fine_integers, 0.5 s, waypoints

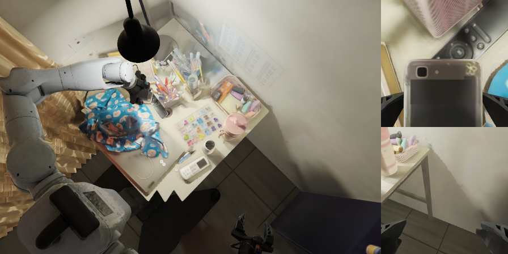R 366 -410 169, 76 30 -57, 39 -92 4, 79. L 406 305 28, 13 -17 -98, -79 -61 0, 75. Camera 304 -122 1172, 13 14 -98, 72 -69 0
36591,-40981,16931,-26054,-5503,-13653,7880,40613,30523,2825,27240,-13406,2918,7510

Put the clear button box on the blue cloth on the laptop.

36591,-40981,16931,-26054,-5503,-13653,7880,40571,30349,2594,27207,-13416,2939,7880
